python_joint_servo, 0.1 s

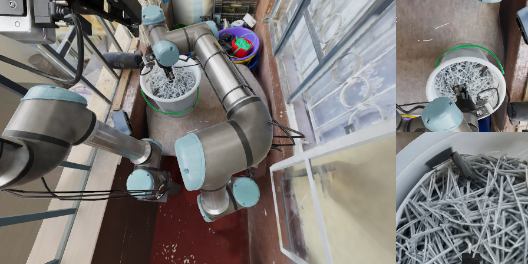R joints 115 -72 75 -93 -90 86, 511 150 288, 1 1 -100, 87 48 1, 2. L joints 1 -106 32 -15 -62 -90, 258 142 714, 47 2 -88, -1 100 2, 88. Camera -21 -46 907, 38 5 -93, 7 -100 -3
right.servo_j([2.001, -1.262, 1.313, -1.630, -1.570, 1.495])
right.gripper.move(0.002)
left.servo_j([0.010, -1.849, 0.564, -0.270, -1.084, -1.566])
left.gripper.move(0.088)

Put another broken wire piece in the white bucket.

right.servo_j([1.980, -1.182, 1.251, -1.639, -1.568, 1.480])
right.gripper.move(0.000)
